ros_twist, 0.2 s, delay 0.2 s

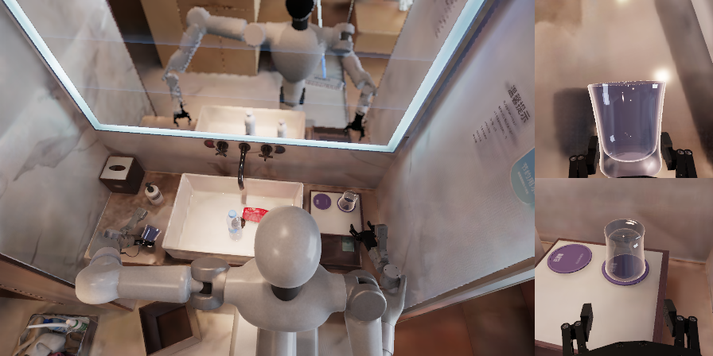R 350 -335 178, 92 24 -31, 26 -97 0, 71. L 262 632 53, 39 -12 -92, -29 -96 0, 62. Camera -194 43 1387, 53 3 -85, 7 -100 1

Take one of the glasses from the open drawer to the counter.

right_twist: {linear: {x: 0.000, y: 0.000, z: 0.000}, angular: {x: 0.00, y: 0.00, z: 0.00}}
right_gripper: {position: 0.071}
left_twist: {linear: {x: -0.002, y: -0.002, z: -0.001}, angular: {x: 0.00, y: 0.00, z: 0.00}}
left_gripper: {position: 0.046}
